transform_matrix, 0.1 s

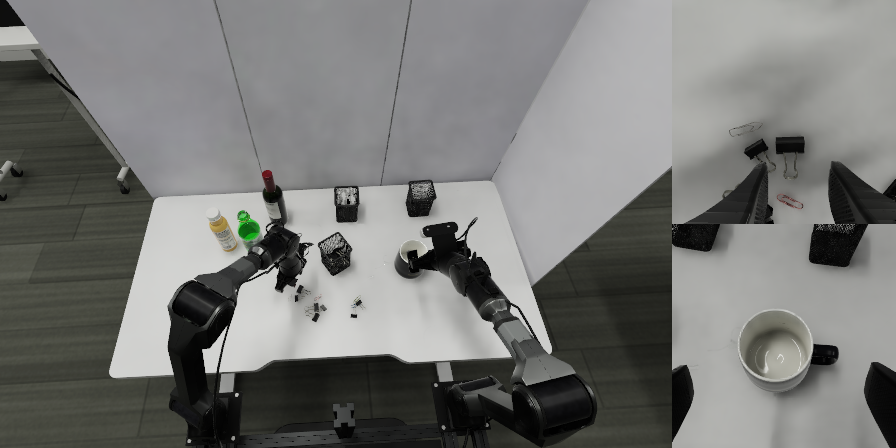R 334 -248 200, 64 12 -75, 18 -98 -1, 99. L 330 112 79, 2 -1 -100, 90 -44 2, 33. Camera -95 -14 1040, 53 0 -85, -3 -100 -2
right matrix: 0.744 0.178 0.645 0.334 0.130 -0.984 0.122 -0.248 0.656 -0.008 -0.755 0.200; gripper: 0.099
left matrix: 0.442 0.897 0.016 0.330 0.897 -0.442 -0.007 0.112 0.000 0.017 -1.000 0.079; gripper: 0.033

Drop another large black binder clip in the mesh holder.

right matrix: 0.743 0.178 0.645 0.334 0.130 -0.984 0.122 -0.248 0.656 -0.007 -0.754 0.200
left matrix: 0.421 0.907 0.007 0.329 0.907 -0.421 -0.002 0.116 0.002 0.007 -1.000 0.072
